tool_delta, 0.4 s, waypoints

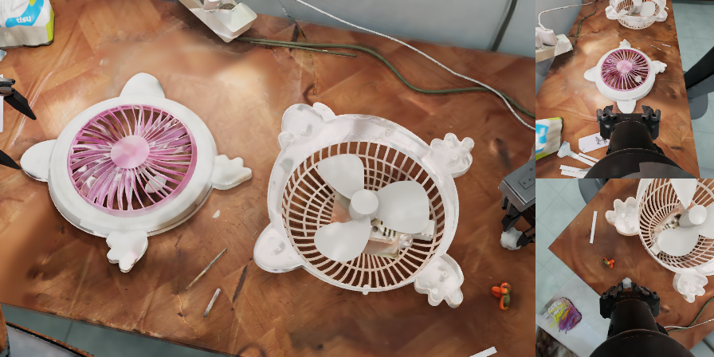R 351 961 435, 0 100 0, -54 0 84, 22. L -360 927 576, 43 90 -4, -11 0 -99, 86. Camera 986, 0 87 48, 100 0 0

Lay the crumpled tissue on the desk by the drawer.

R500499505500500501520 L500500500500500500499
